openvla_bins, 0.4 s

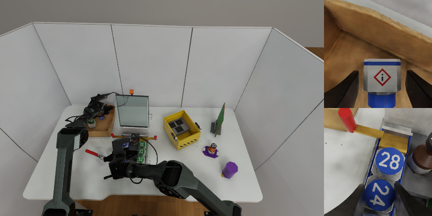R -211 226 913, -14 -7 99, 97 -20 13, 33. L -402 39 1128, -23 23 95, 91 -30 29, 55. Camera 923, 2 -65 -76

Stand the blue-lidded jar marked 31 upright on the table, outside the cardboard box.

129 118 110 128 127 127 0 128 130 129 128 128 128 143
